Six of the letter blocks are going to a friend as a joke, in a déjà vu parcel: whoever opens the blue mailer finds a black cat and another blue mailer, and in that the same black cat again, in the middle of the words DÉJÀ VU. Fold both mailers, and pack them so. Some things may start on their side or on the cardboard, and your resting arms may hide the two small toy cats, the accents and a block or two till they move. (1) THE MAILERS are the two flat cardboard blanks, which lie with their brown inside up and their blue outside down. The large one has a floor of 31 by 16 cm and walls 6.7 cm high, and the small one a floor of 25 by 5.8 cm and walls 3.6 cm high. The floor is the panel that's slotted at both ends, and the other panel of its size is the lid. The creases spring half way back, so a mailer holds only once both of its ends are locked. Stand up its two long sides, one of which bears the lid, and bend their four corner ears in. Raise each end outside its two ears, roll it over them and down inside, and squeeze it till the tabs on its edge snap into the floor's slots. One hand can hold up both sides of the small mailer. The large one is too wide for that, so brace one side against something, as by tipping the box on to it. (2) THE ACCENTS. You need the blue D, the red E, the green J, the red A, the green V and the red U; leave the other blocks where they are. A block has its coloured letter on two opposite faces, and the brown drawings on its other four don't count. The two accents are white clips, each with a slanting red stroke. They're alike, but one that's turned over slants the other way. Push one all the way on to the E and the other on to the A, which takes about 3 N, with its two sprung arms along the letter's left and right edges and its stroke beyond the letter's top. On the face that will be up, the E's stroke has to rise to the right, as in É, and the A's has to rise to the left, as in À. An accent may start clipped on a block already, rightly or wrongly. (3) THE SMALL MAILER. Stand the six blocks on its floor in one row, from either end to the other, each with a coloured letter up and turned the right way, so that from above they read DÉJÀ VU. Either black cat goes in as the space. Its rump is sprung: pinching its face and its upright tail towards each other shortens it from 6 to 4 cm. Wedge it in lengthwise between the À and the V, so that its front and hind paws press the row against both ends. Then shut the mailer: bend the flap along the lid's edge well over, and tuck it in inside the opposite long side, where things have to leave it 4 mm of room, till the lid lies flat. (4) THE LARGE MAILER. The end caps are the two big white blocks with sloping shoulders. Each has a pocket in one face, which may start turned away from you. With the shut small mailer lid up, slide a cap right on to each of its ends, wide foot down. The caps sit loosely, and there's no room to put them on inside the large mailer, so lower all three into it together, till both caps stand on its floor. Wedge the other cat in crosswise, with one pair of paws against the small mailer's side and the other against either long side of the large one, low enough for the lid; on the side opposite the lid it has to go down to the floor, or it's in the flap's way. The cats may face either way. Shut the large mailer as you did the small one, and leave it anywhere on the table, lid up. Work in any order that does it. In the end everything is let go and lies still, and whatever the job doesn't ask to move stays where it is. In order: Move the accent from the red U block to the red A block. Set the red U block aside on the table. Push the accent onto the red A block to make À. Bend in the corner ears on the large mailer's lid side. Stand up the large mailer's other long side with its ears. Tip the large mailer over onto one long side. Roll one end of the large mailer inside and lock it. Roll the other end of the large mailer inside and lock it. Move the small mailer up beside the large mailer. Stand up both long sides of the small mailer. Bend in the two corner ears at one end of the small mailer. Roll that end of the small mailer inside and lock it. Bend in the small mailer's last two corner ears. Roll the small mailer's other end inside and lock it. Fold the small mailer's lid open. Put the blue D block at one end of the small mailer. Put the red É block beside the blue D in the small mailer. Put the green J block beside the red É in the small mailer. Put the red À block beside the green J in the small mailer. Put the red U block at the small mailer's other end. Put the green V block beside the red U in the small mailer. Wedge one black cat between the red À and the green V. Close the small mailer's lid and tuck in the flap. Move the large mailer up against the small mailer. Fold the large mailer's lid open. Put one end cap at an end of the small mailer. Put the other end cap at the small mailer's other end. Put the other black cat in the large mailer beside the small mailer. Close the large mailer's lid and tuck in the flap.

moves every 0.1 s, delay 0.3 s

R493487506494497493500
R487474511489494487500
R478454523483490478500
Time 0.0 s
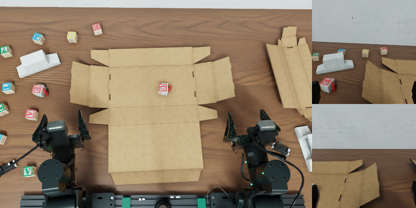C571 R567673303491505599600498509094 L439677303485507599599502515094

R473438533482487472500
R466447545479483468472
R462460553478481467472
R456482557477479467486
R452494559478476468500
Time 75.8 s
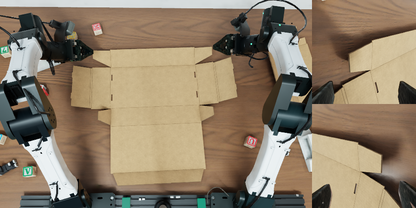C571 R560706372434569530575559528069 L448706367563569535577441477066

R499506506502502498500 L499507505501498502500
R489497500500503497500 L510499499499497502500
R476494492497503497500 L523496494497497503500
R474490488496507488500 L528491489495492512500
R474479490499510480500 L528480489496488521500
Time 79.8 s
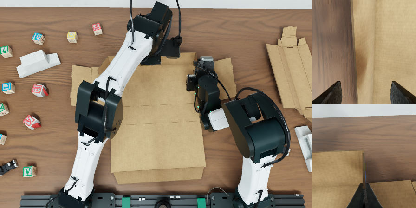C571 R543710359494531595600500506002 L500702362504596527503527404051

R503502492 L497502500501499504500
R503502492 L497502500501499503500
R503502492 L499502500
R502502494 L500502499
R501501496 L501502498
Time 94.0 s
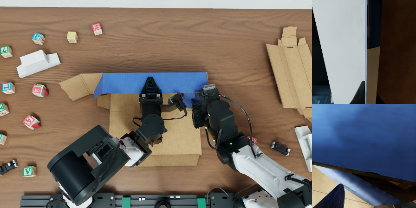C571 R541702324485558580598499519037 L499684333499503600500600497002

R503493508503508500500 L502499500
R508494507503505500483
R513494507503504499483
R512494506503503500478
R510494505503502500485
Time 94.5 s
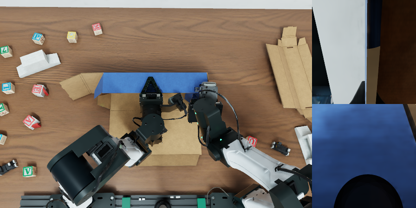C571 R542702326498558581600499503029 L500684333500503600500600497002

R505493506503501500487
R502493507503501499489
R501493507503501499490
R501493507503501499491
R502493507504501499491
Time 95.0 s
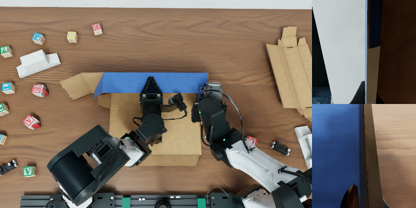C571 R545702326499558581600500502010 L500684333500503600500600497002

R502493507503501499491
R502494507503501499491
R501493507503501499491
R501494507503501499491
R501494506503502499491
R502495505502502499491
R502496505
R502496505 L501502500
R502496504
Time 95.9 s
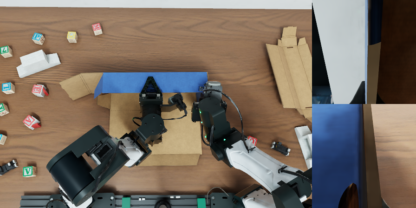C571 R545701326498557582600500502009 L500683333499503600500600497002

R502496504 L502502500
R502496504 L502502500
R502497503 L502502500
R502498502 L502502500
R501498501 L502502499
R502498501 L502502499
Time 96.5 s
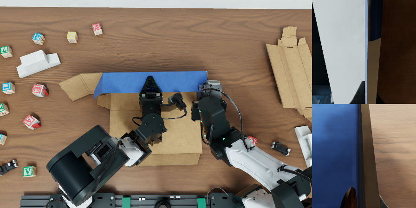C571 R545701327499557582600499502008 L499683334499503600500600497002

R501499501 L502502499
R501499500 L502502499
L501502499
L501502499
R501499500501501501518 L501502499
R501499500501501501518 L501502499
R496489489502500502513 L500502500
R490486474500497504500 L492501502500497500499
R501478468501496504500 L491501502500496500499
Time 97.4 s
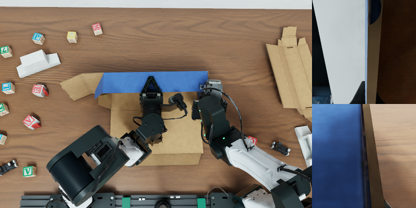C571 R546698329503553584600498498024 L502683333503503600500600497002

R511478467500494504500 L490502502500495501499
R528485471498490501500 L490502502500495501499
R538491475496486499500 L491503502499496501499
R549488486496487499500 L491492509494495495499
R561479497498493500500 L484481518489492489499
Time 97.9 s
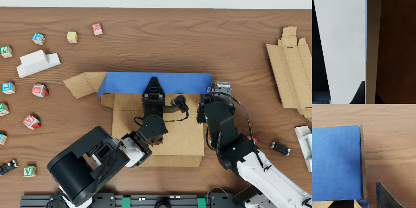C571 R550687321501551586600501499025 L503682333506502600502600498002

R561485518492498509500 L471485522478484488499
R558491535486502516500 L458489525471474488499
R554500550480504521473 L447505526468461490499
R554504556478506523473 L443518528470452491499
R561501563479509522484 L441525529474444490499
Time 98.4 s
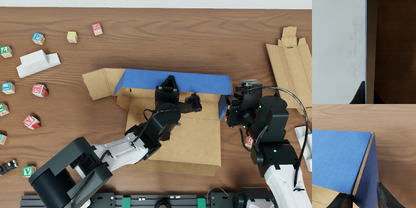C571 R563681322472560575596520520026 L517681333521532593502594467002

R564495568480511525484 L440533529476438487499
R565490566481513527483 L436539527478434484499
R568487562482517529482 L433544524478431483499
R567486546483522526481 L429548519477428484499
R500500500500500500480 L500500500500500500499
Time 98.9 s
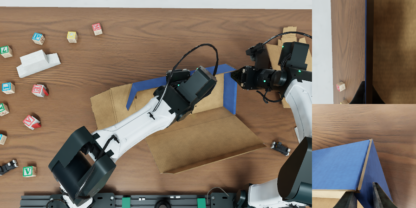C571 R568690343445575538584551521020 L521689336499575566519565426003

R500500500500500500484 L500500500500500500498
R465508474496490500500 L509489491499509502499
R458504482495488506500 L506486490497503500499
R476502485497493507500 L505488500
R484501486497496508500 L504487502
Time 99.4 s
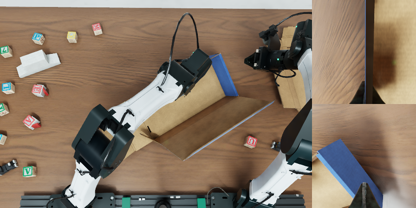C571 R574691351448578534585550514000 L515699336489589544541545421002

R484501487498496508500 L504487502
R484501487498496509500 L504488502502501499499
R484500488498496508500 L504489503503501498499
R486496492499497508500 L504490503503501498499
R489494496501497506500 L503492502
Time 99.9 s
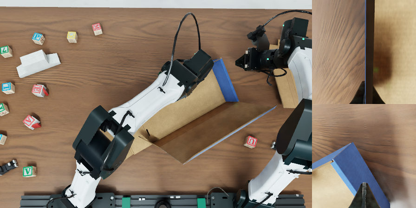C571 R571693350447579531585550516000 L515699335489590543540544419002

R492495498501498504500 L502492502
R495496498 L502492502
R498497499 L501493502
L501494502
L500494502
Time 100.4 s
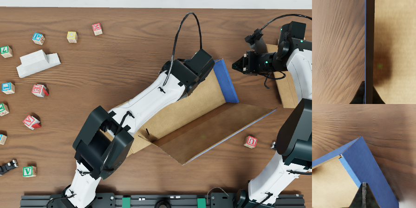C571 R568692348442576529581556517000 L516698335490589544539544419002

L500494502
L500495502
L500497502
hold
hold
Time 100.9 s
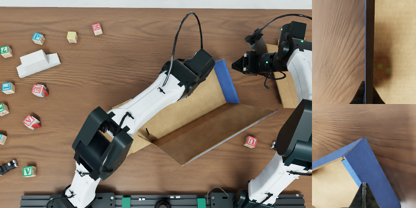C571 R568692348441575529581556518000 L516697335491589544538544419002

hold
hold
hold
hold
hold
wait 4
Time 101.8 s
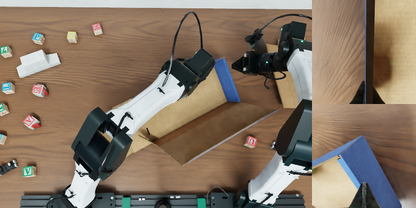C571 R568692347441576529581556517000 L516696335491589545539545420002

hold
R517495510499506504500
R534489519497512508500
R552483529495518512500
R563487531491522517500
R551495522489519516500 L498506504497491495499
R537499515490514514500 L496512508493482489499
R515502506492507510500 L493522508489472484499
R502504503495503507500 L486538506484464482499
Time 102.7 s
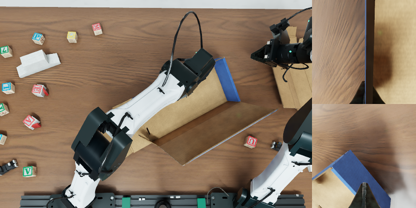C571 R588684355441572536576564497000 L516696336491589545541545420002

R499506502497502505500 L483551502481461483499
R499507503498501504500 L483553498481460483499
R499507503498501504500 L484553494483459483499
R499507503498501504500 L483553491484458484499
R500507503498501504500 L483553491486458485499
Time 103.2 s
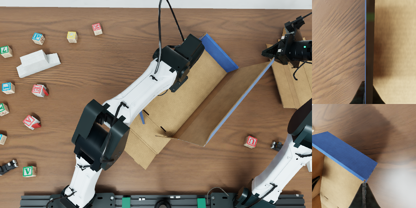C571 R591683355439571535573568489000 L512699341493593536574529440002

R500507504498501504500 L482557489486458486499
R500507504498501504500 L482551493490457488499
R500506502499501503500 L482544496493455491499
R500503501 L484532502495454493499
L485524506497453495499
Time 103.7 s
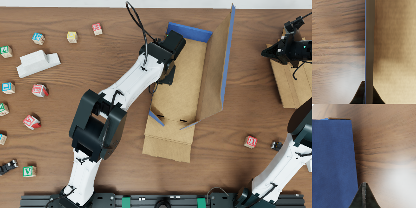C571 R590684355437570534571569488000 L505710345499596527599504490002

L485521507497453496499
L483518507497452498499
L484518504497452499499
L485521502496452499499
L488522499496452499499
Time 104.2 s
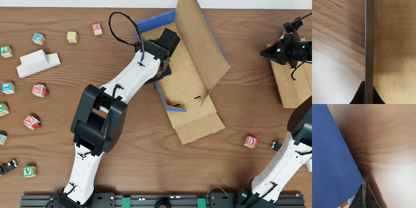C571 R590684355436569534570571487000 L502712350494596526589494545002

L490523497496453499499
L491523496496455500499
L491523495496457501499
L491524495496463502499
L491524494495468502499
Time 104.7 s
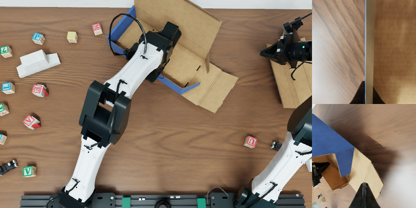C571 R590685355436569534570571487000 L501712352486597518550492586002

R488512493497500501500 L488530489493481504499
R476526487494499502500 L485535484490492506499
R467544482493500502500 L489529486491498506499
R463549485495500501500 L492525488492500505499
R465549488497499500500 L493524489493501505523
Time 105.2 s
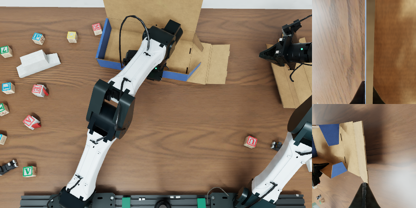C571 R589692353435569532568571484000 L500714352483598512519492598002

R472548492 L492523489493501505523
R484534498501499498500 L491518487491501499514
R491526502502499498500 L489514485489502493500
R495522502 L488511484488503489500
R495524499 L489504487490503486500
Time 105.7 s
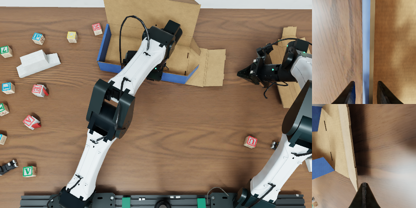C571 R579714350435569531568572484000 L500714352483598511518492598024

R498516502499499499500 L492498491493503486500
R502507506501500498500 L495499490494504487500
R501501507 L496507489493504493500
R499501505 L496514488493503498500
R498501504 L497516487493503500476
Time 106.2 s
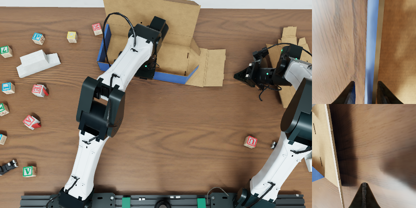C571 R579719351436569534569571486000 L496713352497600507516494598024

R498501504 L497516487494502501476
R498501504 L497516487494502501494
R498501504 L497515487493502501500
R500501503 L497515487493502501500
R500501503 L497515487494502501500
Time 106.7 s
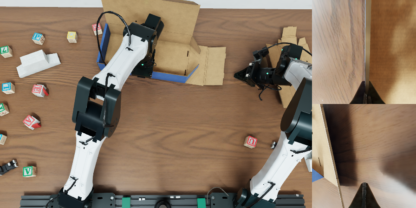C571 R579719352436569534569571487000 L496713353500600507517493598002

R500501503 L497515488494502501499
R499500502 L497515488494502501499
L498514490494501501499
L498514491495501501499
L498513492495501501499
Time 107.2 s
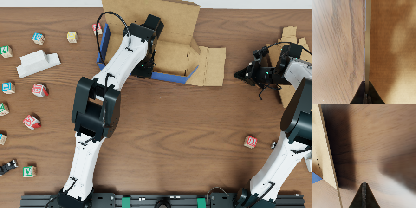C571 R579719352437569534570570487000 L495713352500600507518493598002

L498514492495501501499
L498514492495501501499
L498514492495501501499
L498513492495501501499
L498514492495501501499
L498514492495501501499
L498513492495501501499
L498514492495501501499
L498514492495501501499
L498514492495501501499
R496503510500499500500 L499512496495500501499
R492506519501498500500 L500511500495500501499
R485508518499498500500 L500508502496500500499
R480510511497498501500 L501506506
R479509505496500501500 L501504507
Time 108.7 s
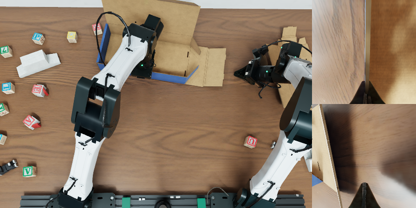C571 R579720356437569535571570489000 L495713351500600505518495598002

R479508501496501501500 L501502508498499500499
R481505500498501500500 L500501506
R482505499499500500500 L500500504
R488505495 L499500504
R494504494 L499500504
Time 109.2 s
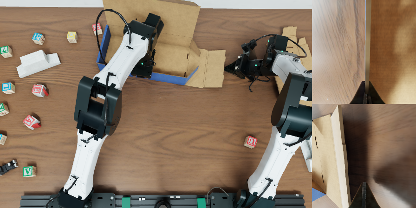C571 R570722361435569532570570490000 L495713352499600502518499598002

R497503493 L500500504
R498503493 L500500504
R498503493 L499500504
R498502493 L499500504
R499500495 L500500504
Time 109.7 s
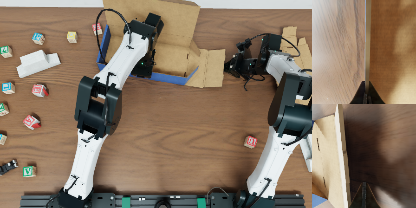C571 R567722361436569532570570490000 L495713352499600502518499598002

R500497498 L500500504
R500496500 L500500504
R500496500 L500500503
R500496500 L500500503
R500496500 L500500502
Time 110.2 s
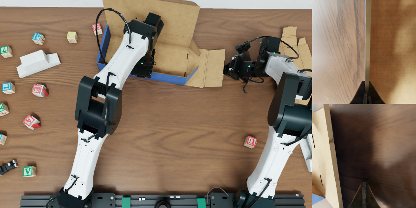C571 R567724359435570531570570488000 L495713352499600501518499598002

R500496501
R501496501
R500496502
R500497501
R500498501
hold
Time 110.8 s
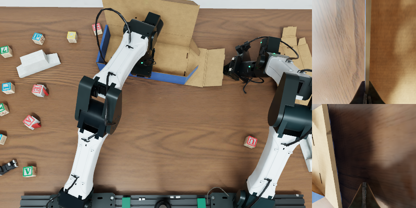C571 R567724359435570531570570488000 L495713352499600501518499598002

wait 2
R493494501
R485488501499501500500
R480472506501501500500
R478460512504501501500
R472463509501501503500
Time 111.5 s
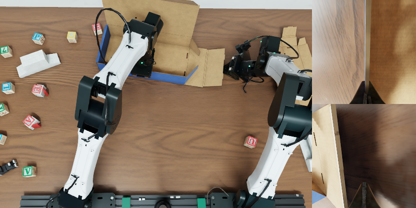C571 R566722359436570531571570488000 L495713352499600501518499598002

R467471505498502505500
R462482503496503505540
R459489501495503505540
R458489504497502505539
R458489506497502504517
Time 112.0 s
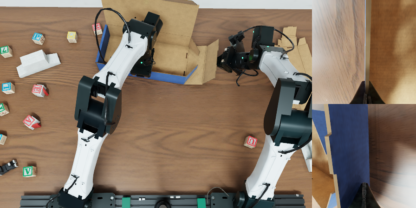C571 R554710362435569533570571489016 L495713352499600501518499598002

R461493508498501503508
R465496510
R472498512501501501500
R472500512
R479499507501499502500
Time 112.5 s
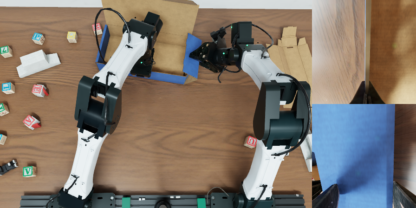C571 R538707363434568532568572487055 L495713352499600501518499598002

R487499502501498502500
R496504509502499492500
R500508516504500482500
R500509517503500474500
R501512516502500470500
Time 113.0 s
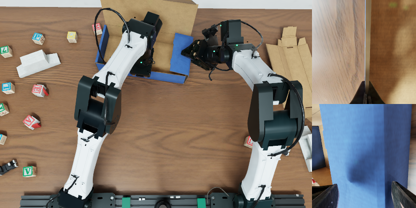C571 R533706365434568533568572488055 L494713352499600501517499599002

R503518513500501469494
R506524511498501469494
R508530509497502469500
R508533508496501470500
R509537506496502470486
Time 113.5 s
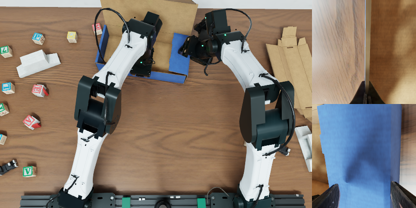C571 R531706366461587531589544486050 L494713353499600502516499599002

R511540505495502470486
R510541503495501473493
R507542501494501477500
R505536495493500485500
R503529491492500493500
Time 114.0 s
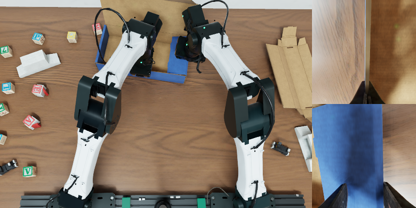C571 R531709367490595528598515485037 L494713353499600502516499599002

R512522491493501496483
R520520493494501497483
R520520493494501499478
R516519493495500500486
R509515495496500500487
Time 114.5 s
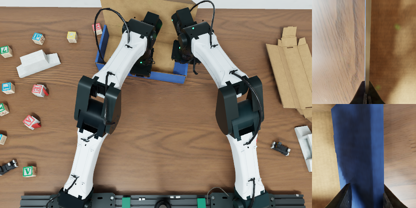C571 R533714366503597525599500485025 L494713352499600501517499599002

R504516496496500499489
R504516496496500499492
R503516496496500499492
R504516496496500499492
R504516496496500499492
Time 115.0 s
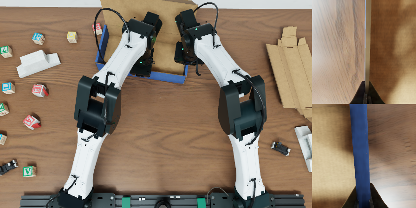C571 R535715365503597524599501485008 L494713352499600501517499599002

R504516496496500499492
R504516496496500499492
R504516496496500499492
R503515496496500499492
R503515497496500499492
R503515497496500499492
R503514497497500499492
R503514497497500499492
R504514497497500499492
R504514497497500499492
R504514497497500499492
R504514497497500499492
R504514497497500499492
R504514497497500499492
R504514497497500499518 L500500500499500500525
R504514497497500499518 L500500500499500500525
R501494503500500500514 L502481504503499499515
R497460514506500502500 L503462506507499498500
R495429521510500503500 L503446509510498497500
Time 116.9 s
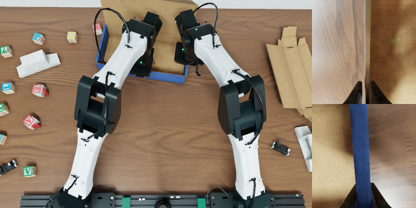C571 R535720363503598520599500485024 L495713352500600501518499598026

R493416525513500503500 L504432512513498495500
R500424514510500502500 L493434504511506496524
R506435504508499502500 L481443496508513498524
R525455487503498500500 L463451487506523500511
R540462475501498500500 L447460482503530502500
